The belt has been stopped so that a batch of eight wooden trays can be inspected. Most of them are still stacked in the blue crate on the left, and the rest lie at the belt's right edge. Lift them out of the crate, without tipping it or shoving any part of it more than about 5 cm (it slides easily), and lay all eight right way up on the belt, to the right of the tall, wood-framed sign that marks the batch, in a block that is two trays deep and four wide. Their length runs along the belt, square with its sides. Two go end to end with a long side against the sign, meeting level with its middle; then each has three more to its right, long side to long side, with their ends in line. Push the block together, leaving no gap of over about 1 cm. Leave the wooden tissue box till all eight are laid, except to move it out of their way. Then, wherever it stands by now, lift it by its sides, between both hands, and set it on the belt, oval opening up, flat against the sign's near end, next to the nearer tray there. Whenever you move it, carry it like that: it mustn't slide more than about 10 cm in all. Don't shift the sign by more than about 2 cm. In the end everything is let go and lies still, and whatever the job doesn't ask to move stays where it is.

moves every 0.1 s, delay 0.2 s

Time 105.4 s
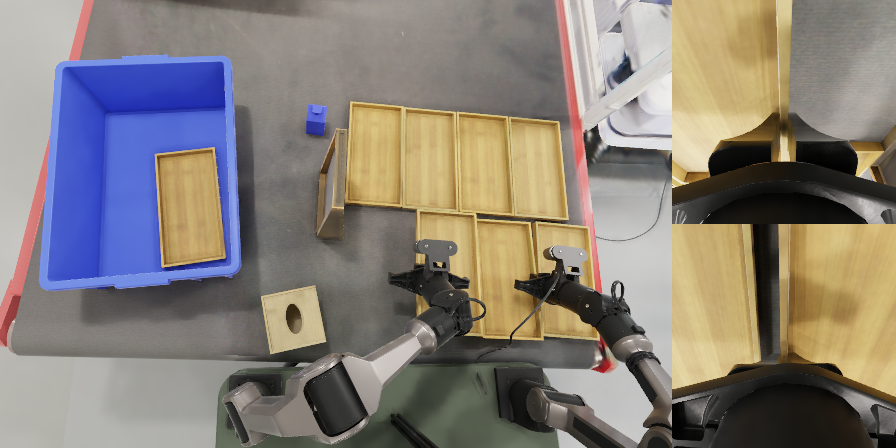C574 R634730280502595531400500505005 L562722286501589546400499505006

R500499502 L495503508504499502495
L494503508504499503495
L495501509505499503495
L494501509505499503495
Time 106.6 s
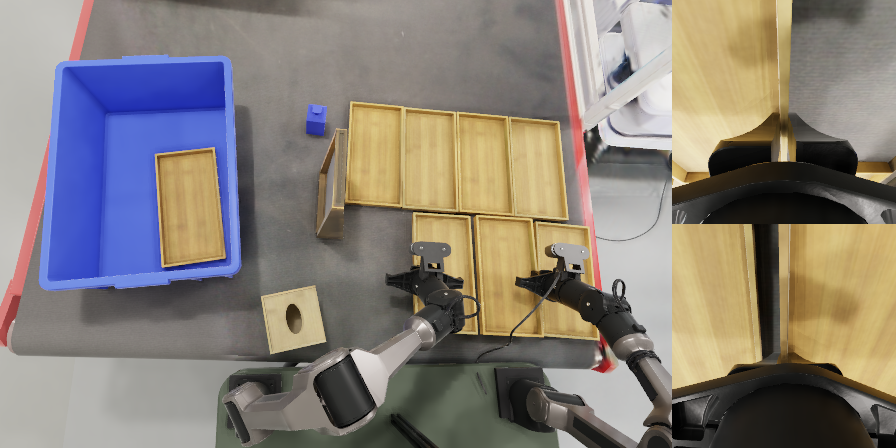C574 R634729281502595533400501505005 L562729286501589546400499504006

L497495502
L498496501
L499496500
L500497500
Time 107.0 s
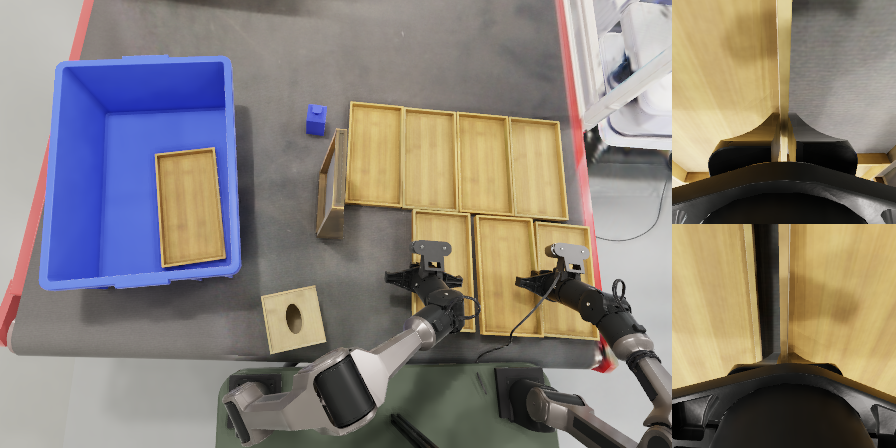C574 R634729281502595533400500505005 L561729288500587548400497505006

L500498500
hold
hold
hold
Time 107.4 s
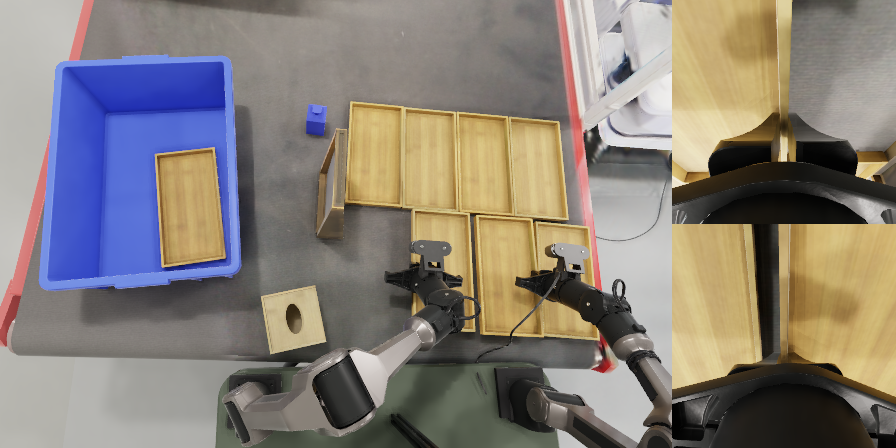C574 R634729281502595533400500505005 L561728288500587549400497504006

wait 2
R499506501 L502506500
R498512503502500500495 L504512501
R498516503 L504517501
R498519501 L504523500500500500495
R498517499 L504522500
R499514497 L503520499
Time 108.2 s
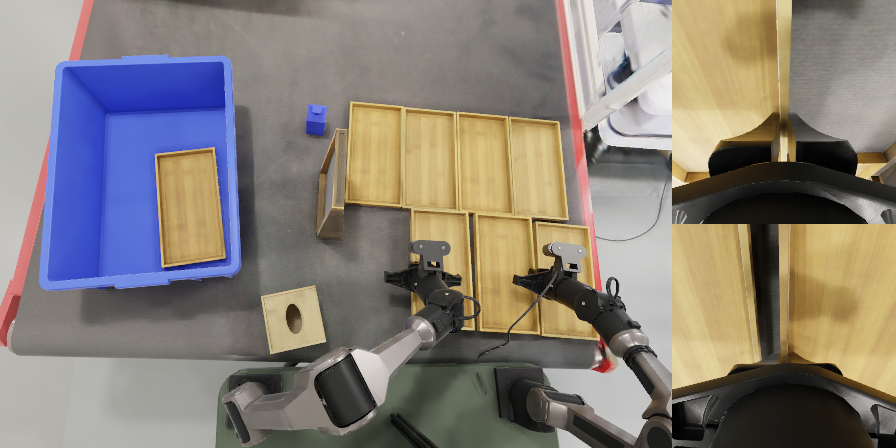C574 R634732283503594535400500507005 L561730288499587549400497503006

R499510497 L501516499
R499507496 L501513498
R499504499 L500511500
R499503500 L500509503
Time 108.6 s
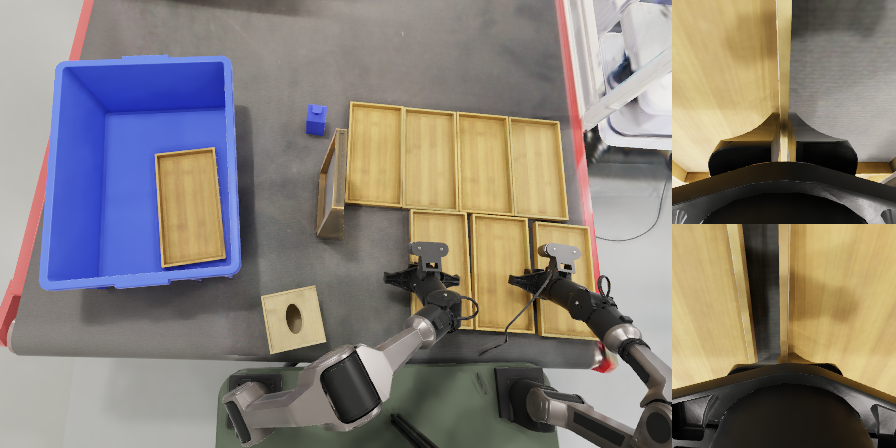C574 R634736283502594535400500507005 L562733289499587550400498503006

R499503502 L500509504
R499502504 L501509504
R499503504 L501510504
R499505501 L501511504
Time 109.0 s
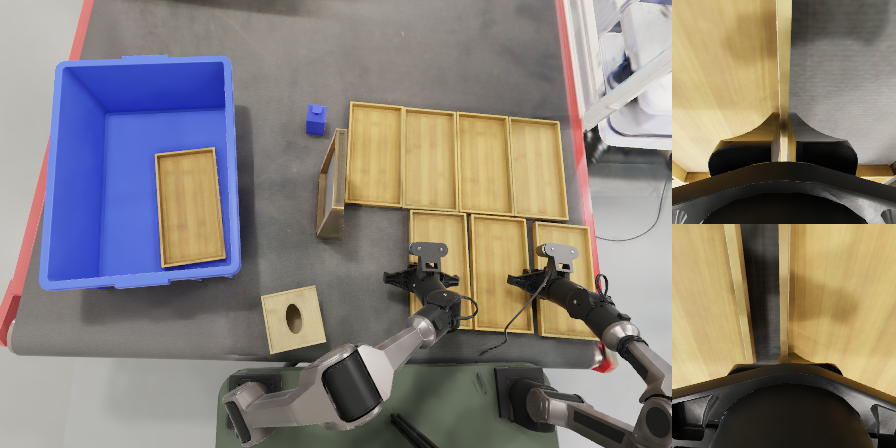C574 R634737284502594534400500507005 L562734289499587550400497503006

R499504499 L502509503
R499504498 L501508503
R499504498500499500517 L500507502500500500514
R500504498500499500517 L500506502500500500509
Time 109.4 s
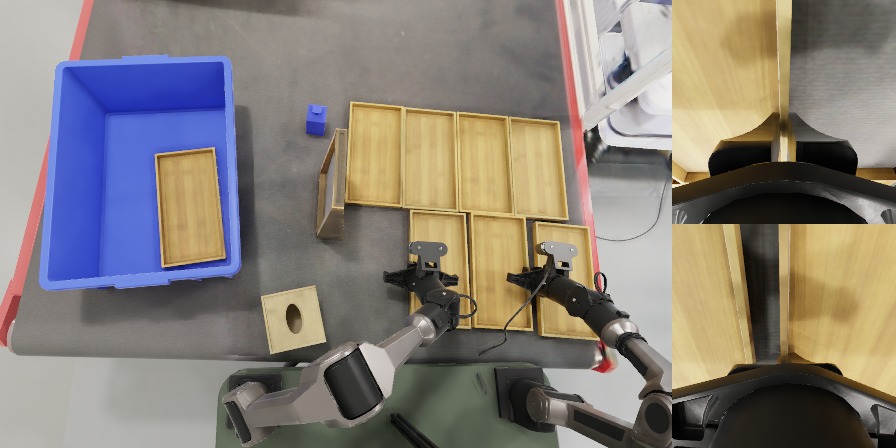C574 R634737285502594535400500506005 L562736289499587550400497504006

R500504497500499500511 L500507502499500501505
R499504495 L499507501
R499504494 L498507500
R499504494 L498507499
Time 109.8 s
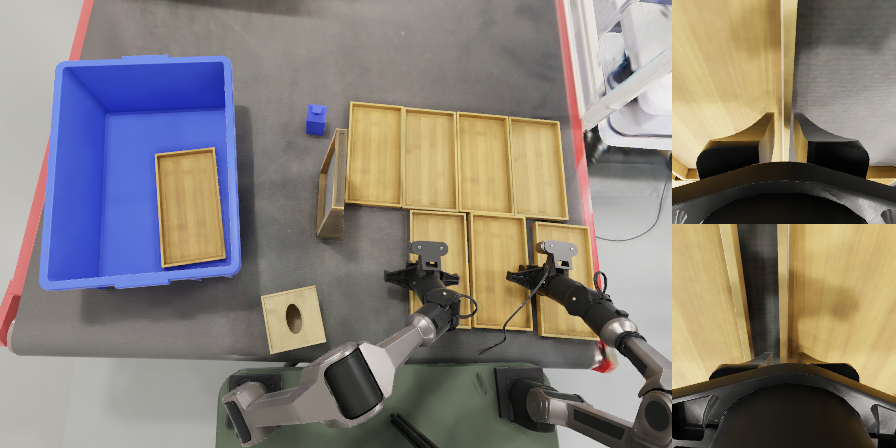C574 R634737286502593537400500507021 L563735290500586551400498503015

R499500494 L499490498
R499497495 L499474498
R499494494 L498460496500500500506
R499492495 L494451494501500500506
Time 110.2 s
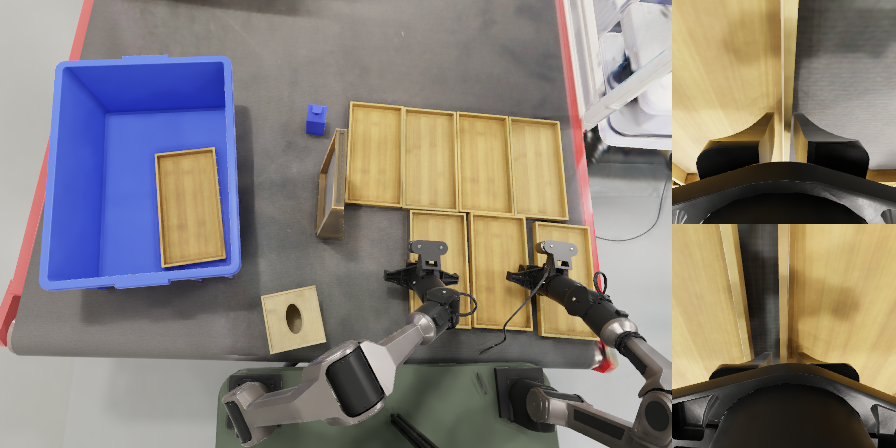C574 R634737286502593537400500506021 L563736290500587549400498504015

R500490497 L493450493
R500490500 L494465494
R500488502 L492466493501500501507
R501486503 L490463491501500501507
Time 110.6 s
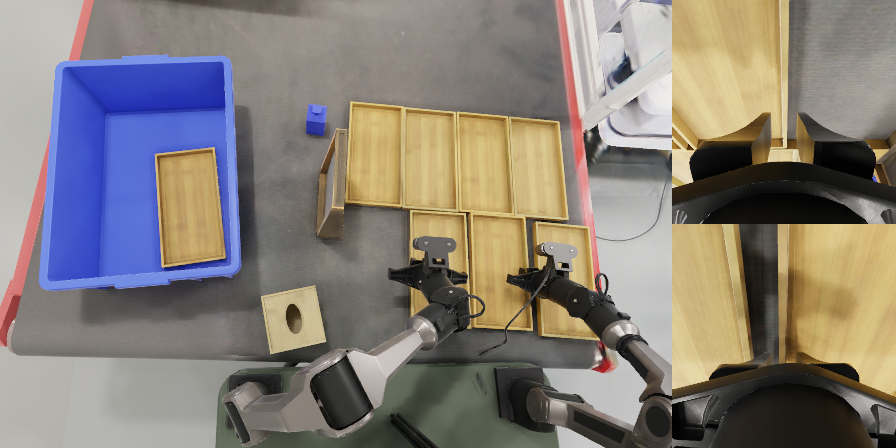C574 R634737284502594534400500505021 L562722289501587550400499504020

R501484503 L488456490
R501486503 L492465492
R501486503 L487468493501500501505
R501485503 L481467493501500501505
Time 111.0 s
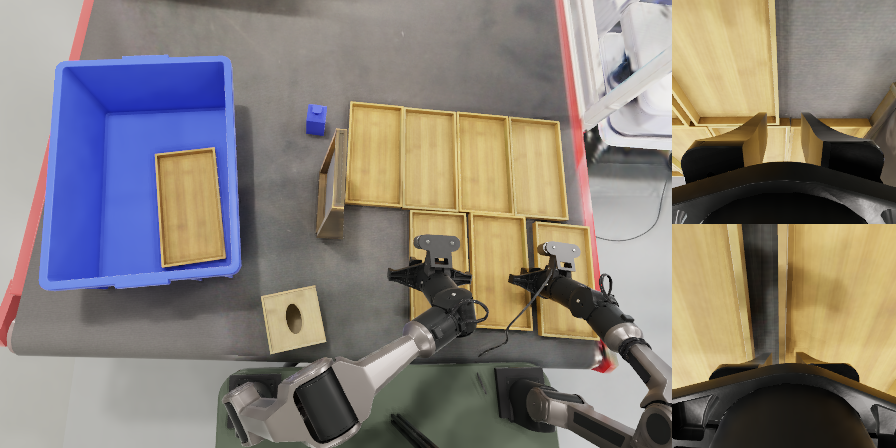C574 R634734284502594534400500505021 L559711287501586551400499504026

R501483503 L476463493
R501485503 L480472495
R501484502 L474478497501500502500
R501482502 L469480498
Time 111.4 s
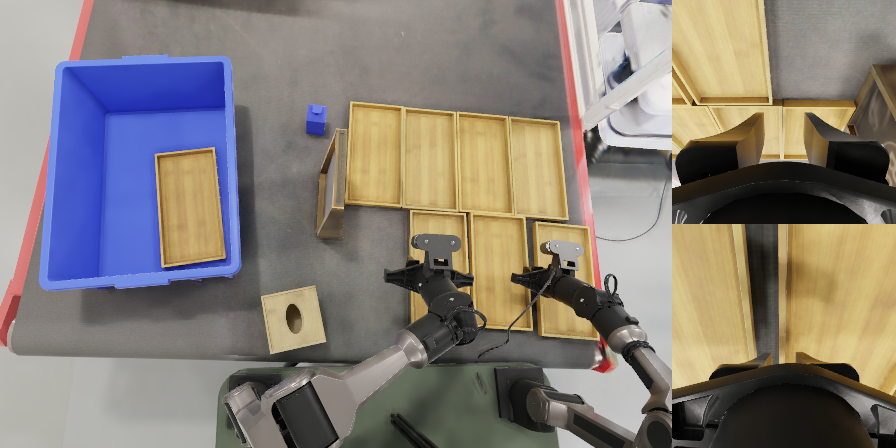C574 R634732284501594534400500505021 L555699286502586552400500504031

R501481502 L465480498
R502480502 L461483499501500502505
R503480502 L458487500501500502505
R504480502 L459491501
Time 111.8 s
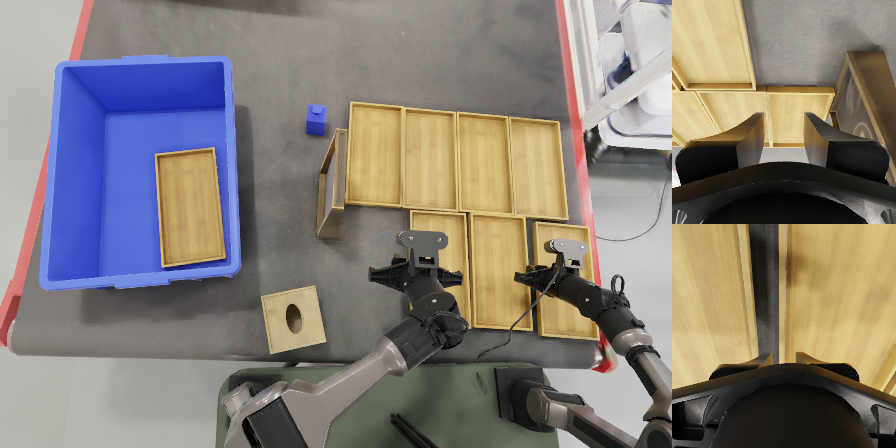C574 R634728284501594534400500505021 L545691285502585553400500503032

R508481501 L459494502
R510482500 L460497503
R511484500502500499500 L462499504
R511486500 L463500506
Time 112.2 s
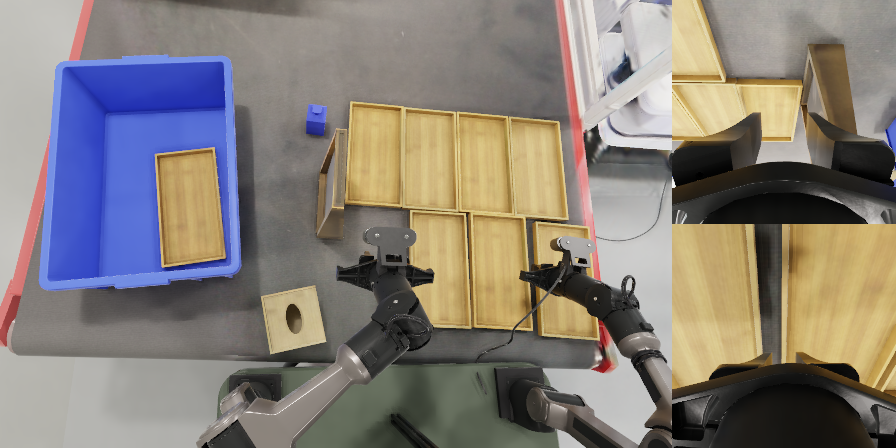C574 R635724284501594534400500505021 L530686286500585553400499502035

R512488501503501500500 L463500506501503500500
R512489501503501500500 L465501506501503500500
R513490501503501500500 L466501507501503500500
R513491501503501500500 L465501508
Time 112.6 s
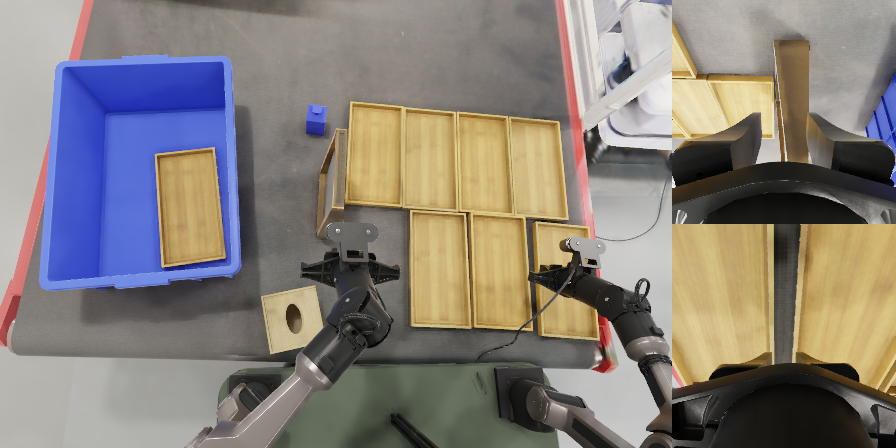C574 R638722283502594535400500505021 L515684287500585553400499502035

R513492501503501500500 L467501508
R512493501503500501500 L467501509501502500500
R513493501504500501500 L467501510
R513493501504500500500 L468501510502503500500
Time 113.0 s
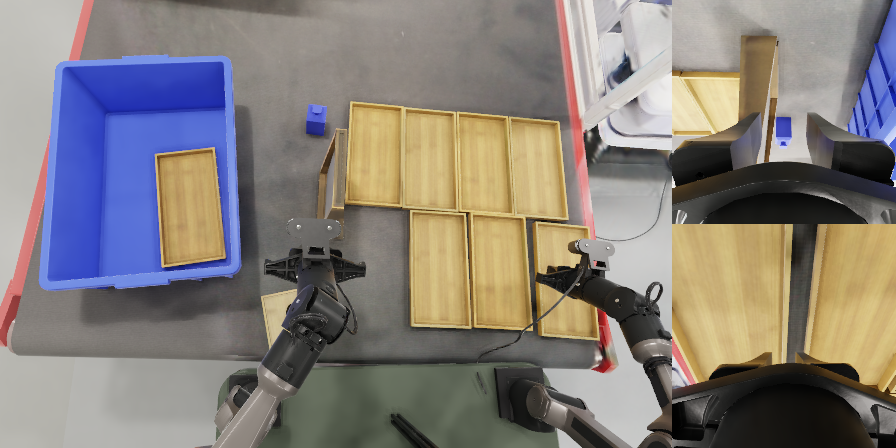C574 R642721283503593536400500506021 L501682288500584553400499502035

R513494501503501500500 L468501512502503499500
R513495500503501500500 L467502515
R513495501503501500500 L468502517501502498500
R513496501503501501500 L468502519502501498500
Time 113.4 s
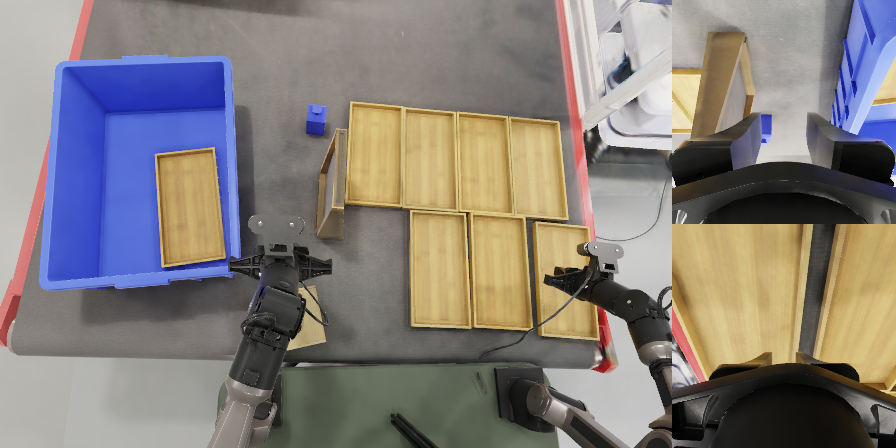C574 R646721282502592538400500506021 L487681289499584554400498501035

R513497501503501501500 L468501521502500498500
R513497501503501501500 L469500524503500498500
R513498501503501501500 L469501527503500497500
R513498501503501501500 L467502530503499497500
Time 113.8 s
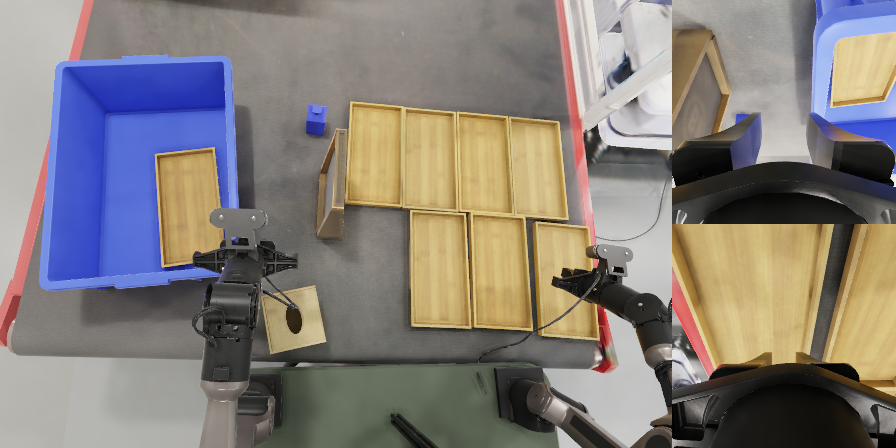C574 R650720282503592540400500506021 L473681291498584553400497500035

R512498501503501501500 L468502531503499497500
R512499501 L467502533504498497500
R512499501 L466502534504497497500
R512499502502502501500 L467502534504497497500
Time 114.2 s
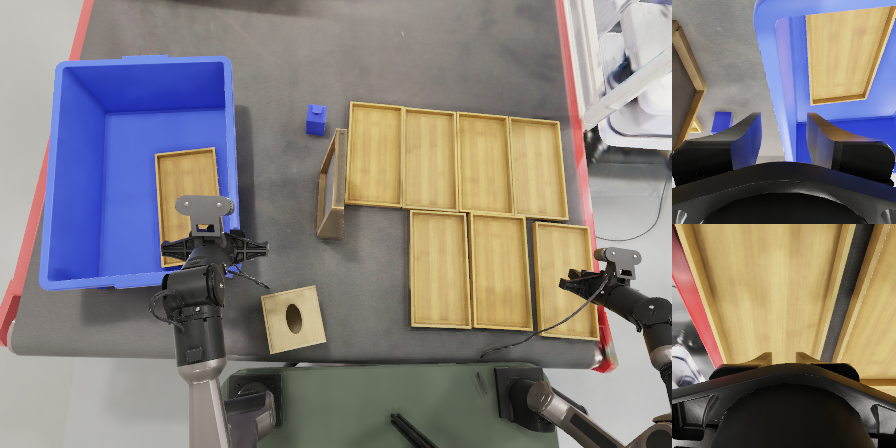C574 R655720281503591542400500506021 L461681295496585553400497498035

R513498502503502501500 L466502534505497497500
R513497502503502501500 L465502535505496496500
R513497502503501501500 L466501535505496496500
R513498503503501501500 L466502535505496497500
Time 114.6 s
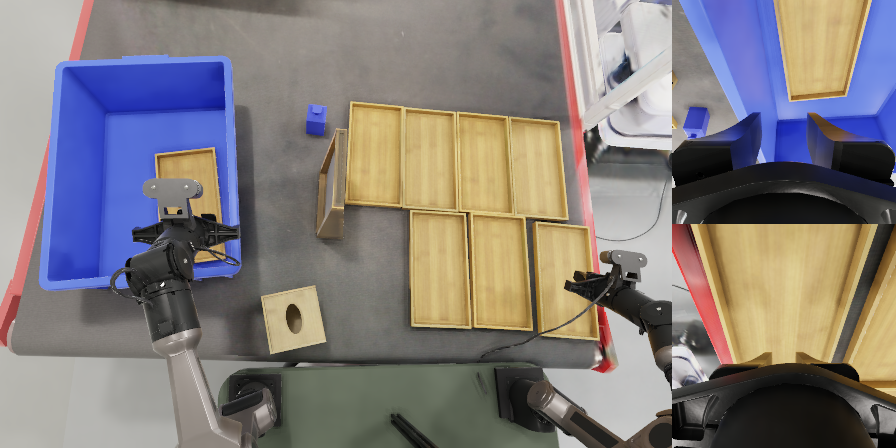C574 R658721280503590543400500507021 L448682302495585552400497495035

R513498503503501502500 L465504534505496497500
R512498503503501502500 L467504533505496497500
R512498502503501502500 L467509532506496497500
R511499502503501502500 L468513531506496497500
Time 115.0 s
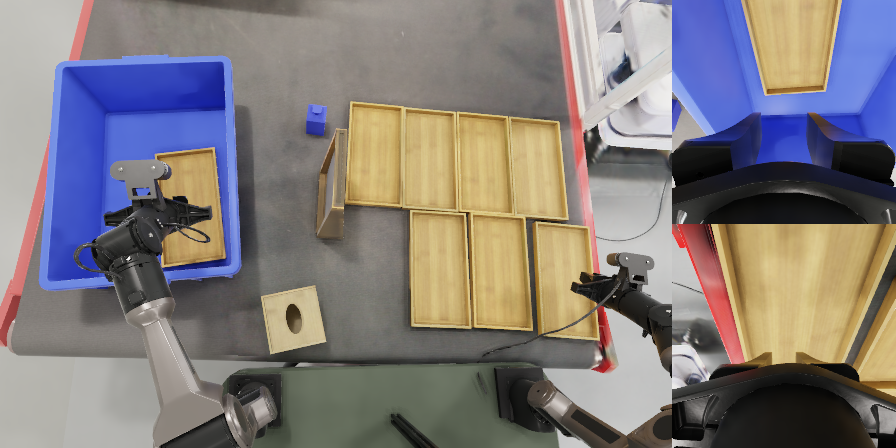C574 R663722280504590544400501508021 L436684309492585552401497490035

R510499502503501502500 L470515530506496497500
R509499503503501502505 L473521528507497498500
R509499503503500502505 L476525527507497498500
R509499503503500502500 L479526525507497498500
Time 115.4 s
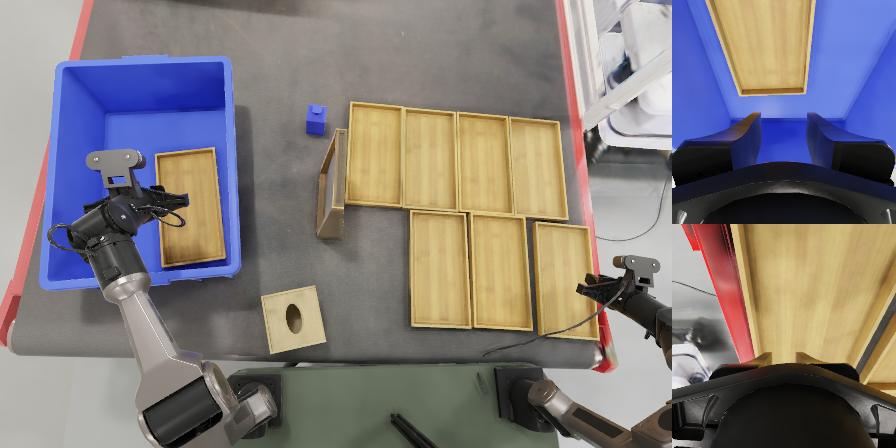C574 R667724279504589545400501508022 L425690315491586551401498486035

R508499503503500502500 L485532521507497498500
R507499503502501502500 L489536518507498498500
R506499503502501502500 L491536516507498498500
R505498503503501502500 L492535515506498498500
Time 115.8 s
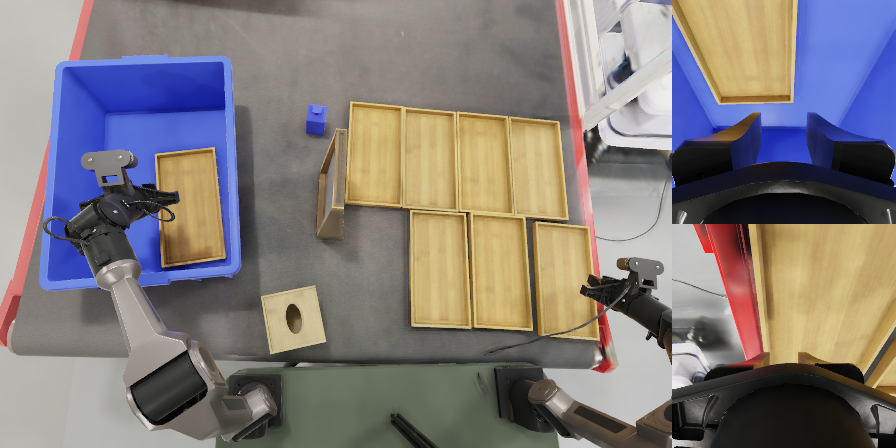C574 R670725279505589546400501508025 L418701319491585551401498485035

R504498503503500503500 L493531514506497499500
R503498504503500503500 L495526512506497499500
R502497504502500503500 L496521511507497499500
R500496504502500503500 L497512510506497498500
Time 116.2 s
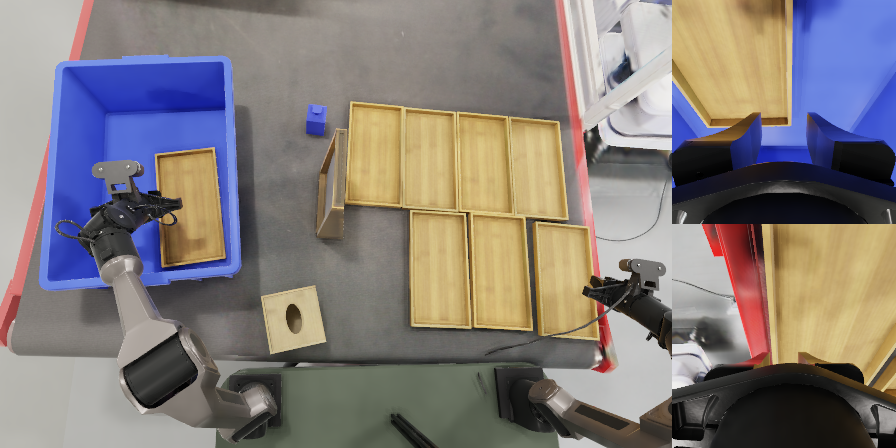C574 R672727278505588546400501508025 L416714320492585551401499486035

R499496504503500503500 L496508510506496499500
R499496503502500503500 L496507510506496499500
R499496504502500503500 L497507509506496498500
R499496504502501503500 L497507509505496498500
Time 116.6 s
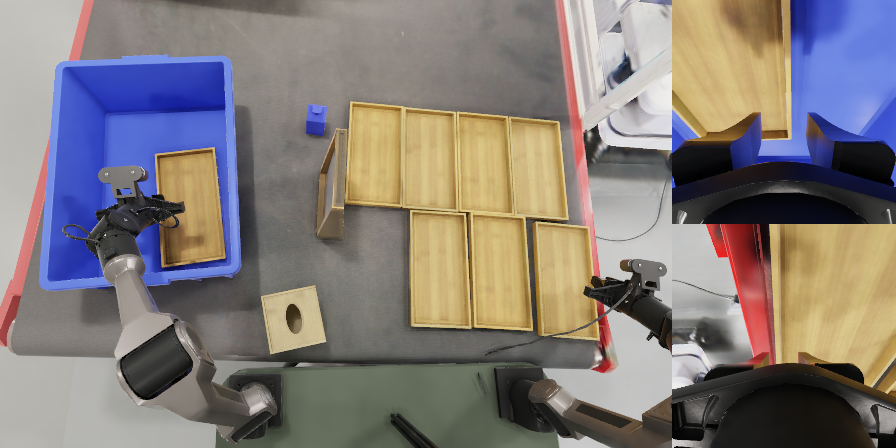C574 R673728278505588546400501508025 L415720321492585552401499487035

R499496503503501502500 L497505508505496498500
R499495503503500502500 L497505508505496499500
R498496503502500503500 L497505508505496499500
R496497502502500504500 L498504507505496499500
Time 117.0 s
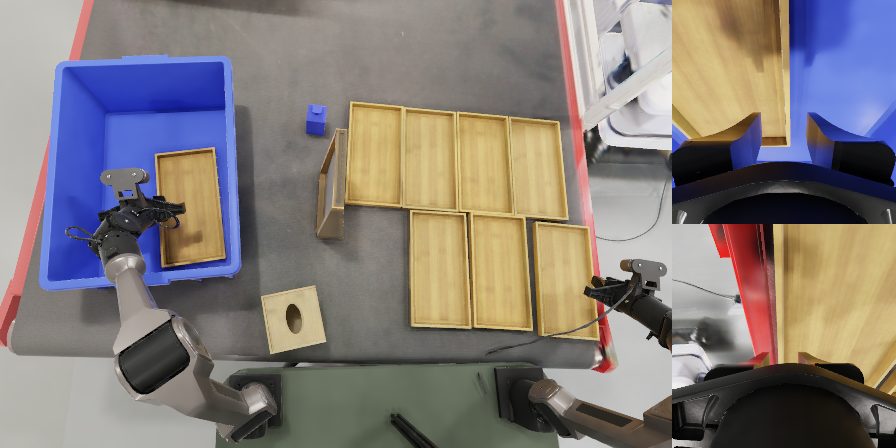C574 R674728278506588546400502509025 L415724321493584553401499487035

R496496503502500504500 L498501507504496499500
R496495503502500503500 L498498507504496498500
R496495503502500503500 L498496507504496498500
R497495503502500503500 L498495507505496499500
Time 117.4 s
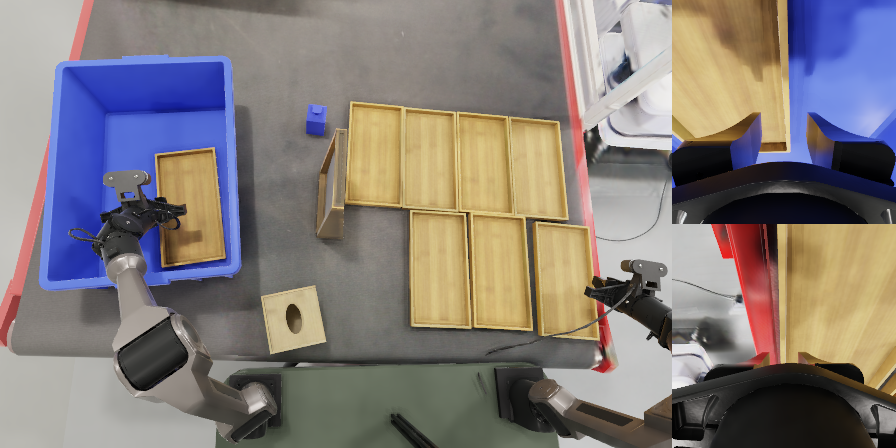C574 R675728278506588546400502509025 L415726322493584553401499487035

R497496503 L498494507505496499500
R497497502 L498495506504497499500
R498498501 L499497504502498499500
L500498502
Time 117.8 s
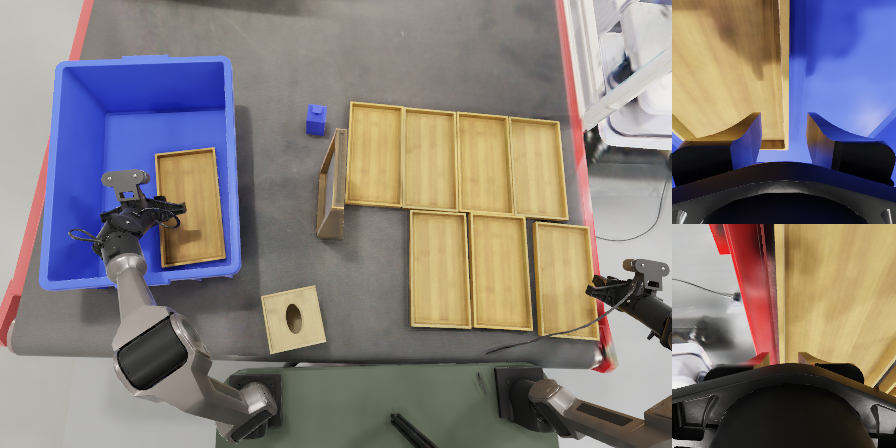C574 R674727279504588548400500509025 L414726322492583555401501485035

L500499502
L499499502
hold
hold
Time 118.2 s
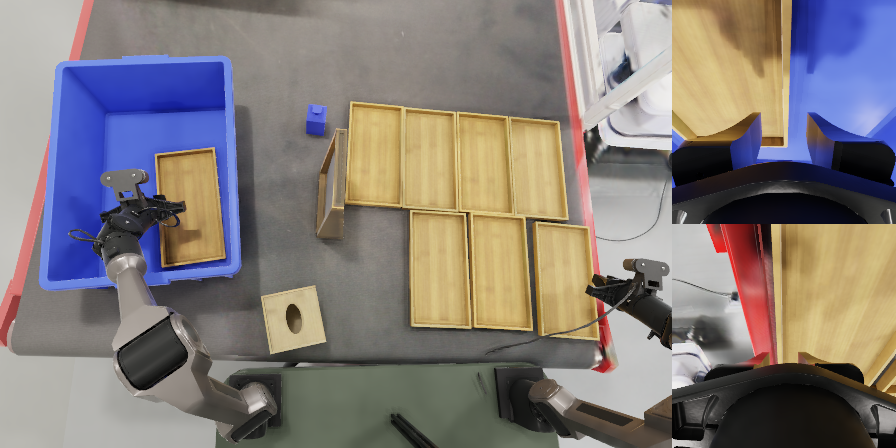C574 R674727279503588548400499509025 L414725323492583555401501484035

hold
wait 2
R500508500 L501509500
R501516500 L501518500
R501525499 L501528500
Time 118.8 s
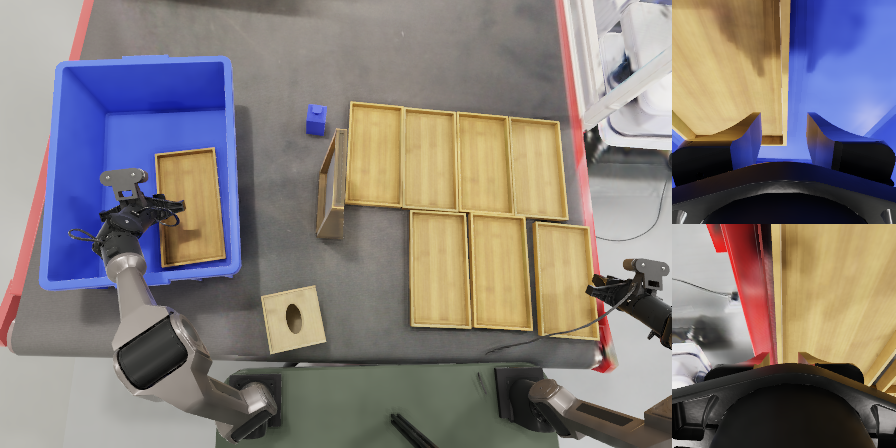C574 R674727279503588548400499509025 L414725323492583556401501484035

R500532498 L502536498
R500528497 L503531497
R499522497 L503523497
R498515497 L502512497
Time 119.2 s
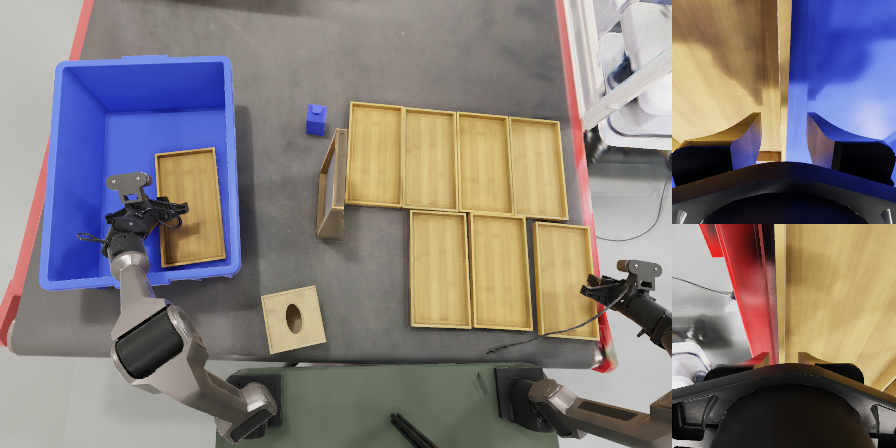C574 R675733280504587549400500509025 L414733324492582556401501483035

R497510497 L503509496
R496507496499500501474 L505509495498501499465
R495507496498499501474 L505509494498501499465
R495507496498499501489 L505509494498501499480
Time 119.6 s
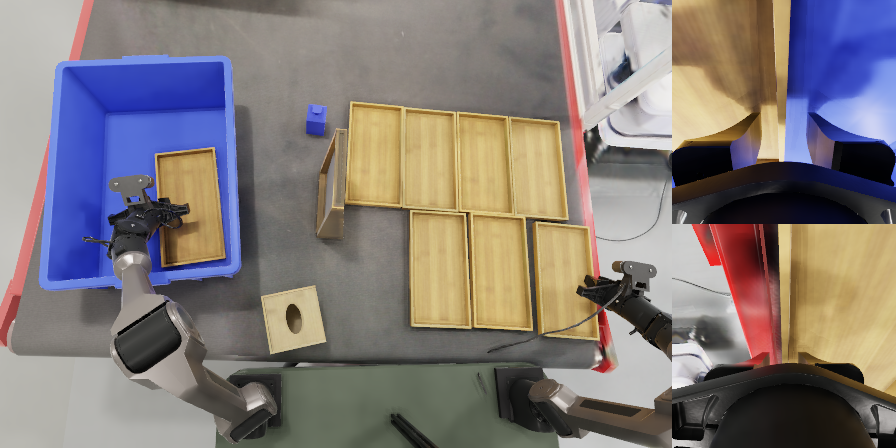C574 R675736280505587549400500510018 L413735325490581558402501482028

R495506497498499501495 L505509494497501499495
R495506497498499501495 L505509494497501498495
R496506497499500501495 L505509494498501498495
R496504497 L505494495498501499495
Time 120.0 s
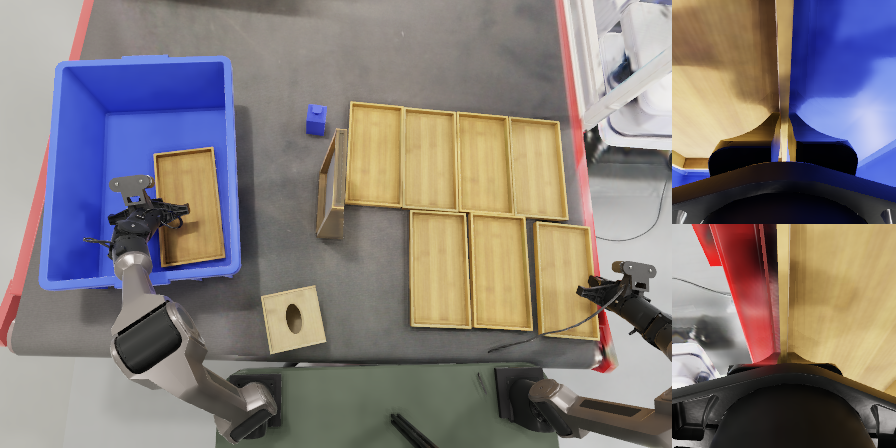C574 R675736280505587549400501509005 L413735325490581558401500483006

R496502496 L505479495498501498495
R496501497 L506465496498501498495
R496500497 L507453499
R496499497 L504443504501501500495
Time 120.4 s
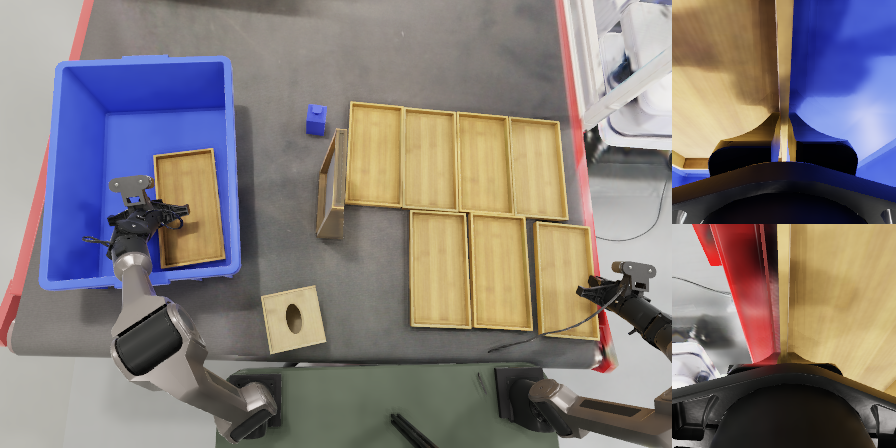C574 R675736280505587550400501509005 L414734323491582556401500483006

R496499497 L501449507503500501495
R496498498 L501448507504500501495
R497497498 L502445507504500501495
R497496498 L503439507504500501495
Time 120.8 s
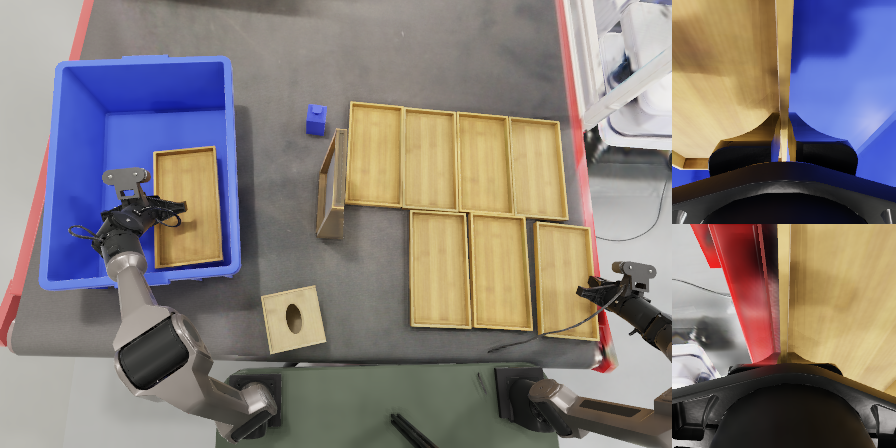C574 R675736280505587549400501510005 L415724322493584553401501486006

R497496499 L502446507504500501495
R496494500 L503446507504500501495
R497493501 L503444506504500501495
R497492501 L504438506504500501495
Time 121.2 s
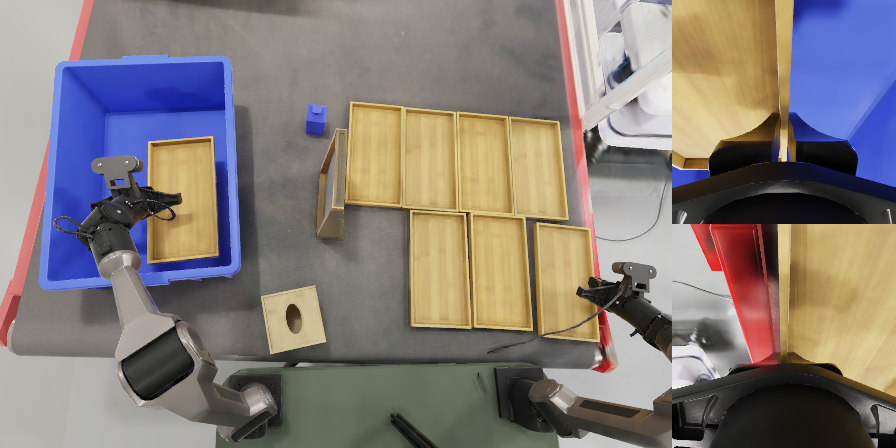C574 R675736279505588548400501510005 L416712323494585553401501487006

R497492502 L503446505505499501495
R498491502 L505446505505499501495
R498490503 L506444504505500501495
R498489503 L508438505505500501495
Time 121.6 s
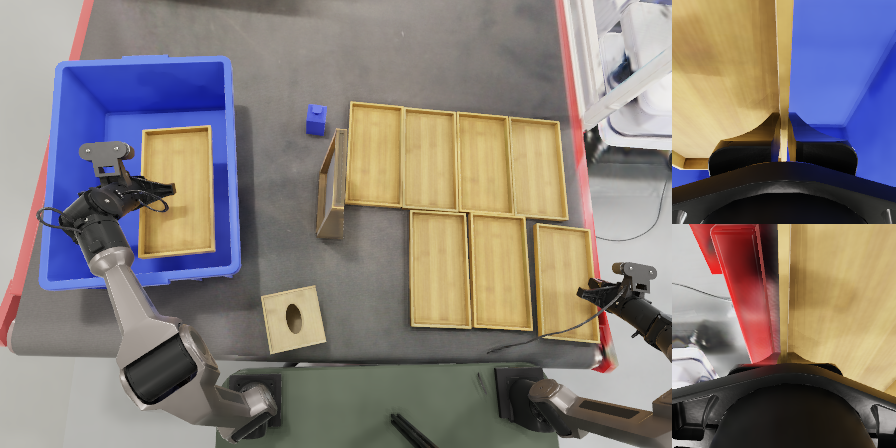C574 R675735278505588547401500510005 L416701324495585553401501488006

R499489504 L507446504505500502495
R500487504 L515450502506500502495
R500485505 L524452499506501501495
R500484505 L530448499507501501495
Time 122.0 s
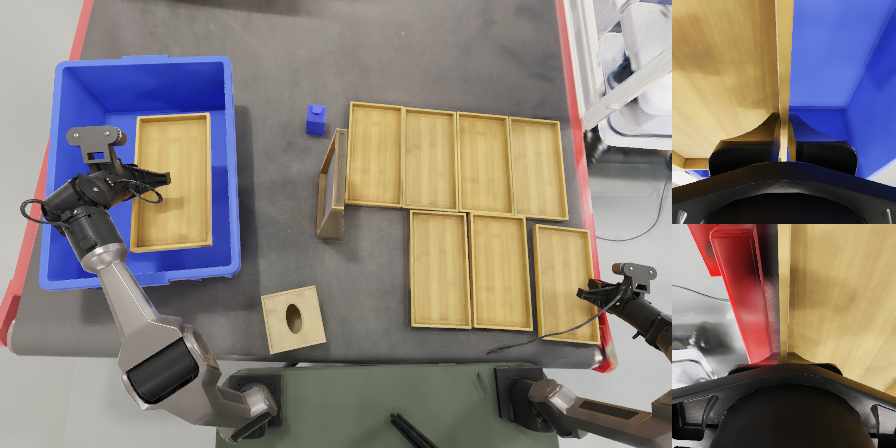C574 R674735278504588546400500510005 L418689325496585553401501490006

R502485506 L522455500507500501495
R503484507 L526463498506500501495
R504482507503500499495 L533470496505500501495
R504481507503500499495 L539473495504501501495
